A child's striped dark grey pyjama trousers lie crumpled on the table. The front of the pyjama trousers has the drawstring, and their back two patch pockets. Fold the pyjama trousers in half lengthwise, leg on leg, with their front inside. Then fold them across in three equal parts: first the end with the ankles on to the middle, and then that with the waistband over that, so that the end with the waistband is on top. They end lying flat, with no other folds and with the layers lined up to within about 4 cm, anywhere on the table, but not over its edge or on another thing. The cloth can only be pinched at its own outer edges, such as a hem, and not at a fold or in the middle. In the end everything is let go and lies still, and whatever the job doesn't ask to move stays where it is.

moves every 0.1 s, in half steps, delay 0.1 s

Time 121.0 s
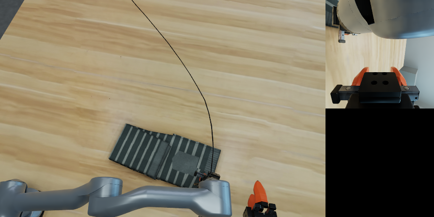C567 R560691274513553584491585448045 L538732286514592537406500535022

L498502500500500500487
L500502500500500500488
L500500500500500500488
hold
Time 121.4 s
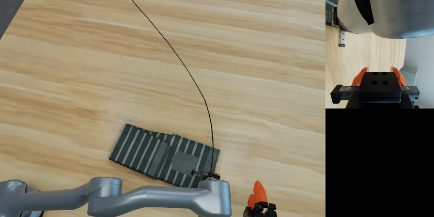C567 R560691274513553584491585448045 L538733286514592537406501535013

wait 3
L500478500497500492490
L498456500496500487490
L492418503492500475490
L487398504488500467490
L470390515488498466490
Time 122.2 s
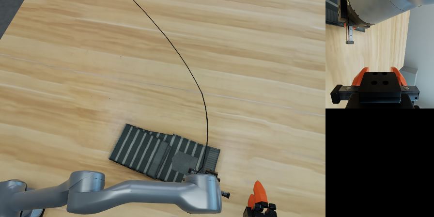C567 R560691274513553584491585448045 L537723286525591532407514534013

L456398518488498466490
L441406524490500465490
L432412528490500465490
L447440523492498477490
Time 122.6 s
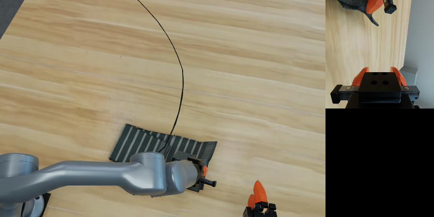C567 R560691274513553584491585448045 L527704289547585524414539532013

L467466518496498487490
L477478510498500488490
L478478512498500490490
L477478510496500490490
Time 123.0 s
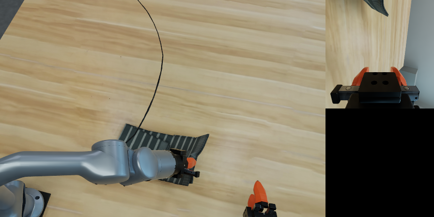C567 R560691274513553584491585448045 L520698292555581521418548530013

L480478512496498490490
L478478512498498490490
L485482509498500490490
L483484509498500490490
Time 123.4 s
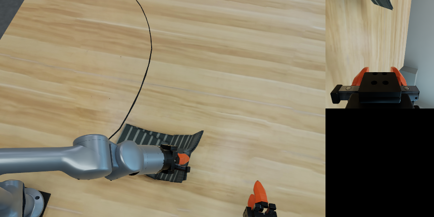C567 R560691274513553584491585448045 L515695294560578520421554529012

L477486510498500490490
L476484512496500490490
L476484512496498490490
L476484514498498490490
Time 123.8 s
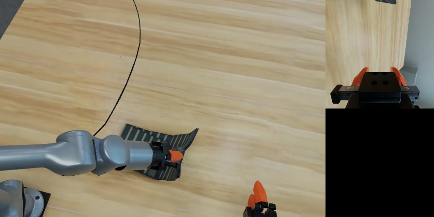C567 R560691274513553584491585448045 L511693296564574518424559528012

L474486513498500490490
L474486513498500490490
L481488509499498492490
L482490511499498492490
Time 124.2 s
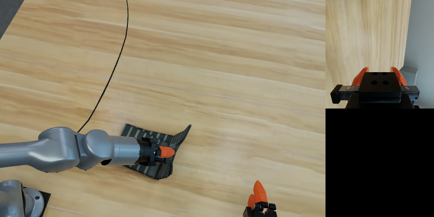C567 R560691274513553584491585448045 L506692297569571516428564527012

L478492512496500490490
L474494513496500490490
L474494515498498490490
L474492515498498490490
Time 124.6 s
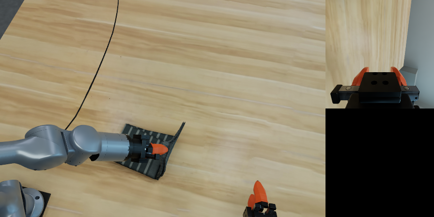C567 R560691274513553584491585448045 L501691299573567515431568525012

L474492513498500490490
L474494515498500490490
L480494512499498492490
L480498512499498492490
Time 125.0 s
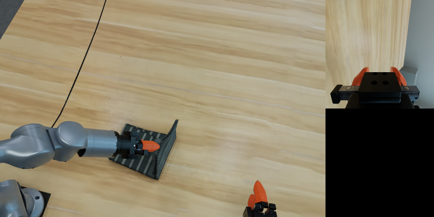C567 R560691274513553584491585448045 L496691301576563513436573524012

L478500512498500490490
L474502515496498490490
L474502515496498489490
L474502515498498488490
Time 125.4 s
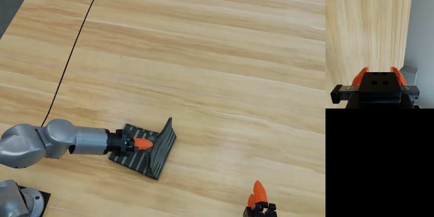C567 R560691274513553584491585448045 L491692303580558512441578522012

L472504515498498490490
L474502513498498490490
L476506514499498492490
L476510514499498492490
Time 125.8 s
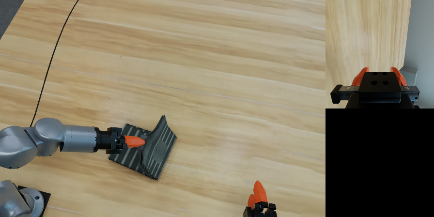C567 R560691274513553584491585448045 L486694305584553511446582520012

L478512514497498492490
L478514512497498494490
L478514512499500494490
L476514512499500492490
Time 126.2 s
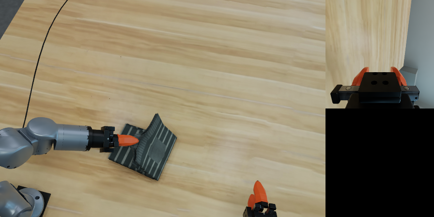C567 R560691274513553584491585448045 L481696306587549510451585518012

L476516514497498492490
L482520513
L488524510
L489526508
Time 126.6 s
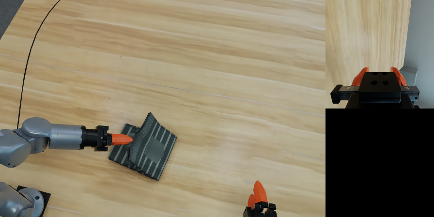C567 R560691274513553584491585448045 L477700308589545509454587517012

L489526506
L489526506
L491526508
L491524508
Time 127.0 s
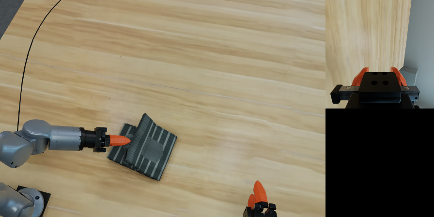C567 R560691274513553584491585448045 L475706309589545509454587517012

L493520505
L491516506
L489514506
L489514508
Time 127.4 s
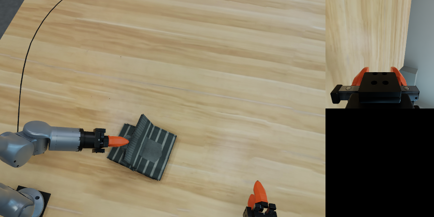C567 R560691274513553584491585448045 L473710309589545509454587517012

L491512508
L491512506
L493510505
L493508505
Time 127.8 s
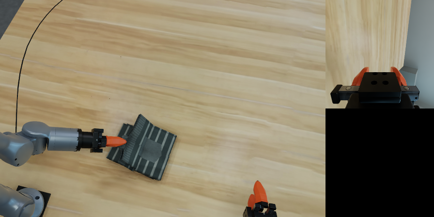C567 R560691274513553584491585448045 L471712310589545509454587517012

L495508505
L495508507
L495506505
L495506505
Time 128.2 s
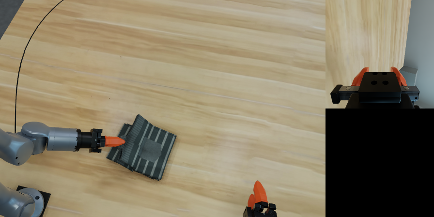C567 R560691274513553584491585448045 L470714311589545509454587517012

L495506505
L495506505
L495506505
L495506505
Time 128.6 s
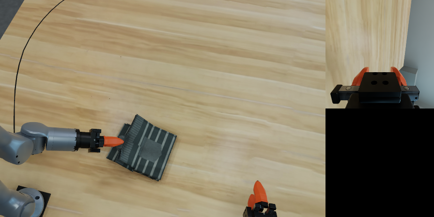C567 R560691274513553584491585448045 L469716311589545509454587517012

L495506505
L495506505
L497506505
L499504504
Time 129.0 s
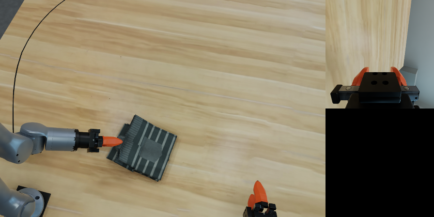C567 R560691274513553584491585448045 L468717311589545509454587517012

hold
hold
hold
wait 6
L500500500500500500514
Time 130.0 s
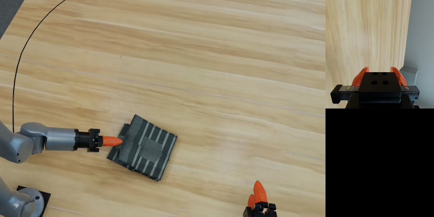C567 R560691274513553584491585448045 L467717312589545509454587517012

L500500500500500500510
L500500500500500500508
hold
hold
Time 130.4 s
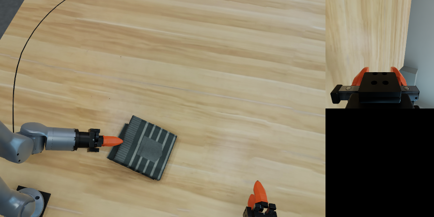C567 R560691274513553584491585448045 L467717312589545509454587517021

hold
L498496500500500500516
L496492501500500500516
L482458499502500500517
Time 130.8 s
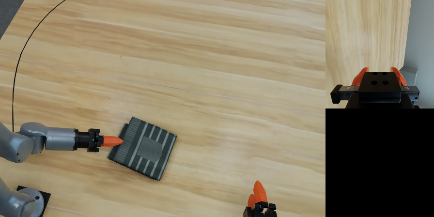C567 R560691274513553584491585448045 L467717312589545509454587517032

L484458499502500500509
L477432506504498499505
L465416498
L458392505506498499500
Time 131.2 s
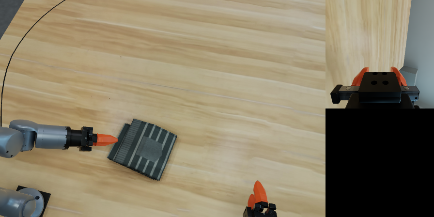C567 R560691274513553584491585448045 L463708310588546507453587515045

L473432507506498499500
L491476508
hold
hold
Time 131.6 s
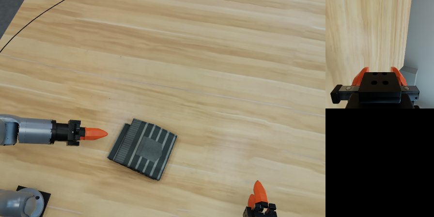C567 R560691274513553584491585448045 L459697311588546509453587518045

hold
hold
hold
hold
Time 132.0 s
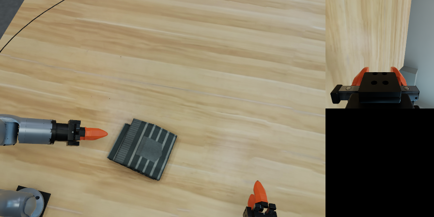C567 R560691274513553584491585448045 L459697311588546509453587517045

hold
hold
hold
hold
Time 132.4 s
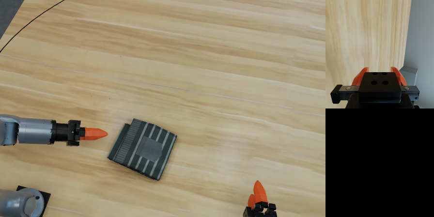C567 R560691274513553584491585448045 L459697311588546509453587517045

hold
hold
hold
hold
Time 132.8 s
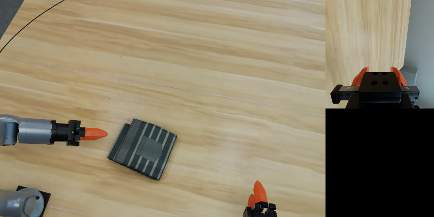C567 R560691274513553584491585448045 L459697311588546509453587517045

done
